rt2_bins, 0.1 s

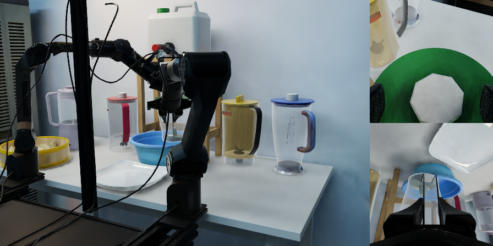R 207 -126 215, 58 41 -70, -57 82 1, 23. L 284 -91 297, 28 -74 -61, -94 -34 -1, 73. Camera -817 -725 421, 87 46 -18, 47 -88 -1

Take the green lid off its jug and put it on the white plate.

0 128 128 128 128 128 128 255 128 128 128 130 128 129 90
